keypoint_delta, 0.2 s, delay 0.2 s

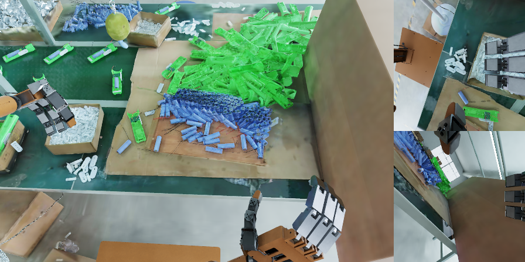R 212 726 251, 2 34 94, -100 0 2, 114, tips -129 -30 147, -226 -162 111, -204 -195 108, -176 -221 96. L -463 685 498, 51 66 -56, -70 69 17, 76, tips -134 52 135, -169 139 128, -144 166 125, -115 189 116. Camera 884, -2 83 56, 100 3 0

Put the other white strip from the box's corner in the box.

R502501499t500500500m500500500r501500501 L525538506473514512472514474t500500500i500500500m500500500r500500500
